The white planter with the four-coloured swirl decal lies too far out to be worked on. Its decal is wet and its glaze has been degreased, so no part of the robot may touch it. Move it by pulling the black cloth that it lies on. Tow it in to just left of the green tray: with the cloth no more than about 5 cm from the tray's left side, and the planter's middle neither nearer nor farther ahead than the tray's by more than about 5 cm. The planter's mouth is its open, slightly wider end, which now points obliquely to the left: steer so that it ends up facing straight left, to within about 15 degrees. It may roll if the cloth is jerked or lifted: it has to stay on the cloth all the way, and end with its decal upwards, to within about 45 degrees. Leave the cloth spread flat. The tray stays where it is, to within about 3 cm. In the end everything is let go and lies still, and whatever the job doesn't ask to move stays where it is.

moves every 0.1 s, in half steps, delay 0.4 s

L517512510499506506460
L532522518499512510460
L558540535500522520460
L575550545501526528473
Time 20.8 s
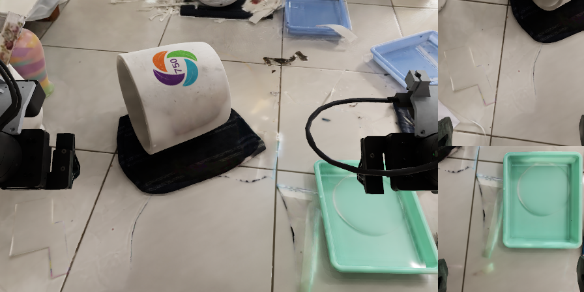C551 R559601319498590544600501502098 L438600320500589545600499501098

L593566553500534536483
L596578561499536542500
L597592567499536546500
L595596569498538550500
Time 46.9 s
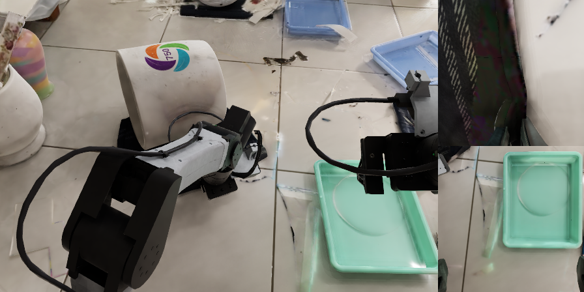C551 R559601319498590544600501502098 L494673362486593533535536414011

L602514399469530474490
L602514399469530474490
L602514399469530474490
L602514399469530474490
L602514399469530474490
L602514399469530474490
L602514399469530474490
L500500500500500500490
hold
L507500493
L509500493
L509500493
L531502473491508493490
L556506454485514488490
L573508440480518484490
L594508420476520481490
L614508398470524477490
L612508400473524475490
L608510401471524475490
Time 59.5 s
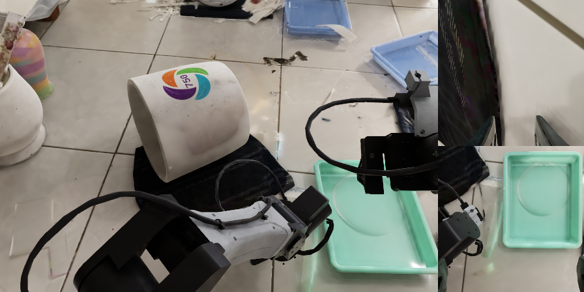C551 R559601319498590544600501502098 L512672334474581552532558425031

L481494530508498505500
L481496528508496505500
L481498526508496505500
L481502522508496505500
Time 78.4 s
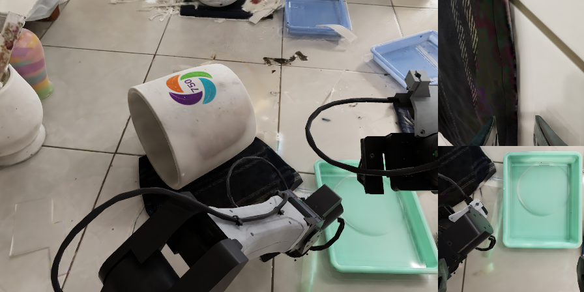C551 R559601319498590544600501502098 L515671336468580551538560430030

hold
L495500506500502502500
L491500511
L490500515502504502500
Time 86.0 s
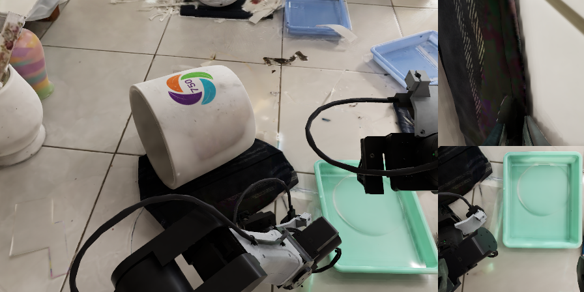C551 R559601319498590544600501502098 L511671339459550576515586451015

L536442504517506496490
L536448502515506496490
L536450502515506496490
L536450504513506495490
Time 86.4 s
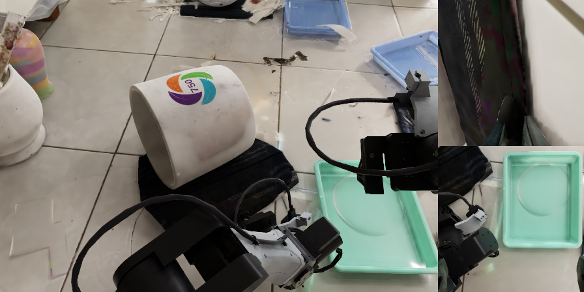C551 R559601319498590544600501502098 L511670339458550576515586452014

L536450504513506495490
L536450504513506495490
L536452504513506493490
L536452504513506493490
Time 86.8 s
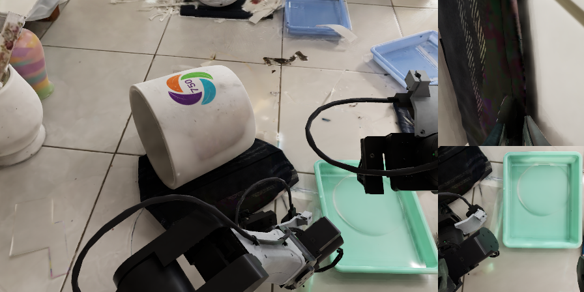C551 R559601319498590544600501502098 L511670339458549577514587453015

L536452502513506493490
L536452504513506493490
L534456504511506493490
L532458504509506493490
L532458504509506493490
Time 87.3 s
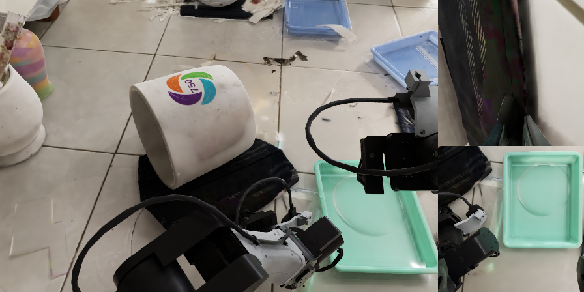C551 R559601319498590544600501502098 L511669339458548577514587453015

L534458504509506493490
L534458504509506493490
L532458504509506493490
L532460504509506493490
L532460504509506493490
L532460504509506493490
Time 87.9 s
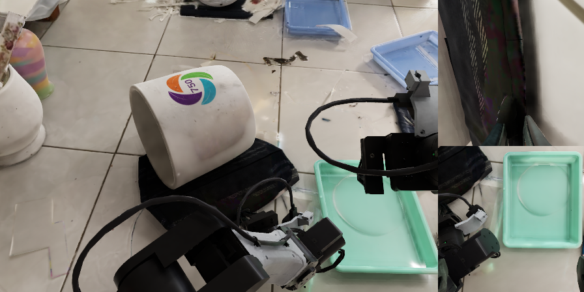C551 R559601319498590544600501502098 L511669339458547577514588454015

L532460504509506493490
L532460504509506493490
L532460504509506493490
L532460504509506493490
L532460504509506493490
L532460504509506493490
L532460504509506493490
L500500500500500500490
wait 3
L513486495505492494490
L521474492509482491490
L529468493512478487490
L531468495516476484490
L522480502514478481490
L497498512512476483500
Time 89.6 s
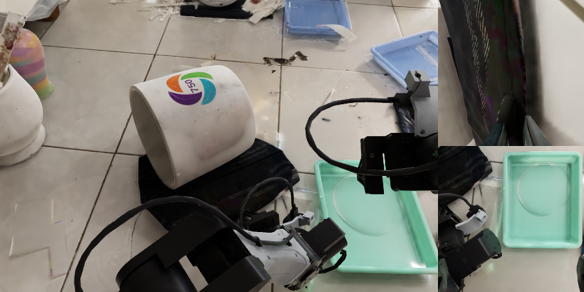C551 R559601319498590544600501502098 L512668338455547576512588453015

L482512514505494489500
L478518516503512490500
L467514508496530504500
L459496503488540515500
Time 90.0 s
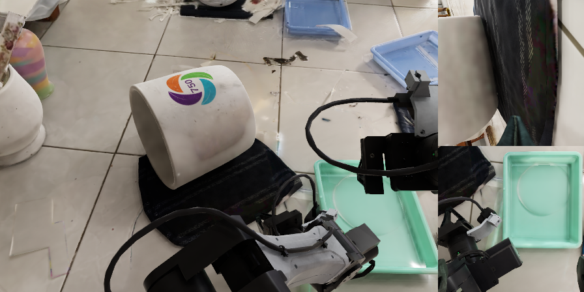C551 R559601319498590544600501502098 L520660335452544576516589458000

L461490504486542521500
L463502504483542524500
L465516504481530526500
L463522506479516522500
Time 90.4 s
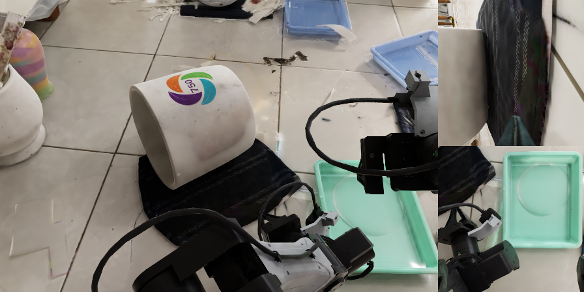C551 R559601319498590544600501502098 L522662337467541585524591465000

L467518508483494512500
L469512511488478503500
L480502518497470490500
L485504523504464482500
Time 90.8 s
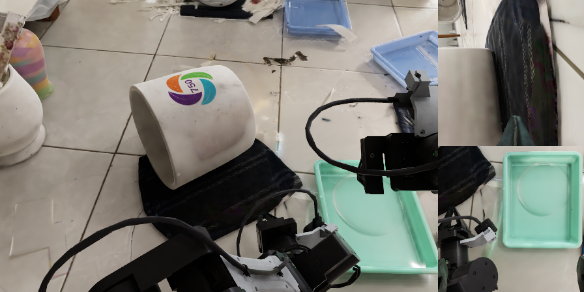C551 R559601319498590544600501502098 L522660336478541589511591461000

L478514518504472484500
L478516518504480482500
L478512516502486486500
L478514514499488492500
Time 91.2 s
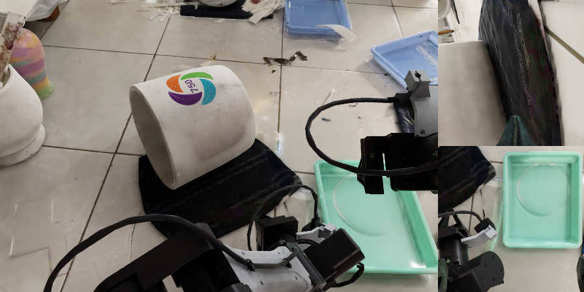C551 R559601319498590544600501502098 L520660335469544584504589455000

L478514516499490494500
L478514516499490494500
L483514510496494498500
L485512508496494498500
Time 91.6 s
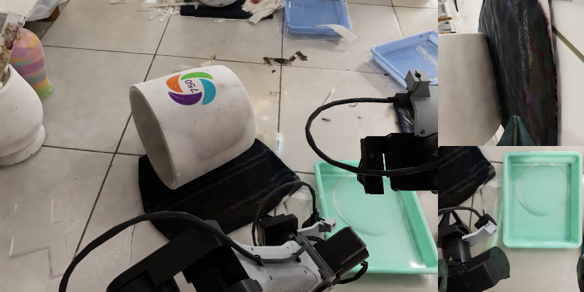C551 R559601319498590544600501502098 L520660336466544583511590457000

L491510505
L496508502
L500504500
hold
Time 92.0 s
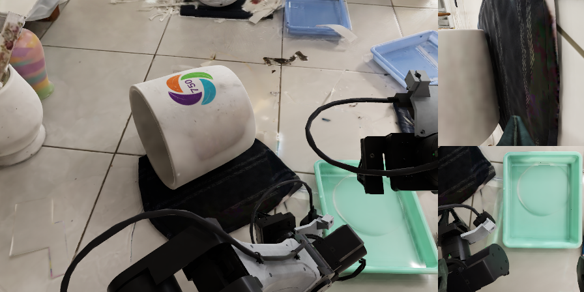C551 R559601319498590544600501502098 L518661337464544582514590458000

hold
hold
hold
hold
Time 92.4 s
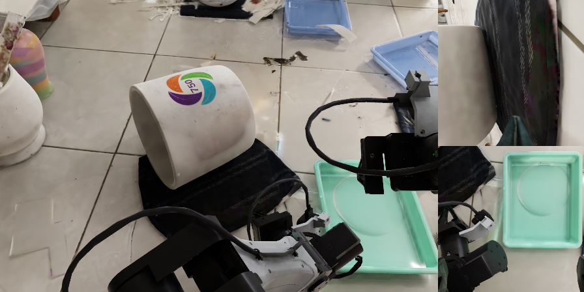C551 R559601319498590544600501502098 L518662337463545581515589457000

L492484479499496492540
L485470456498490484540
L472442430500482466540
L467410416504474448540
R494506501500494498460 L448388410505468434540
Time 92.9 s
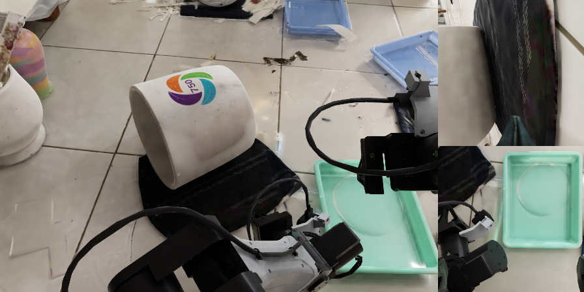C551 R559601319498590544600501502098 L517663336462546580513589456016

R485514504500486496460 L426390411502464430532
R471530507499472490467 L404396423498460429516
R459540507500460486485 L393402432496460431506
R447554508500442480493 L383408449492460433500
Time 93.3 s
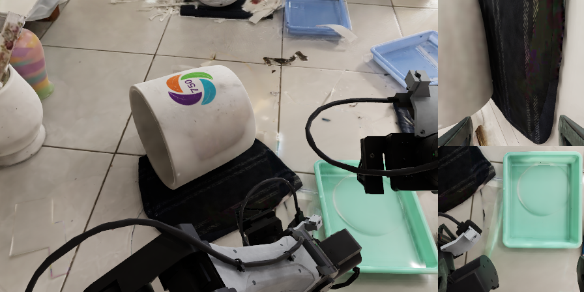C551 R559601319498590544600501502088 L510654327459553575525585454074

R436566511501430476500 L374412460489462436500
R424584514501414470500 L370418473487464440500
R418596515500402466500 L373420482486470442500
R414610516500390462500 L382418497488474442500
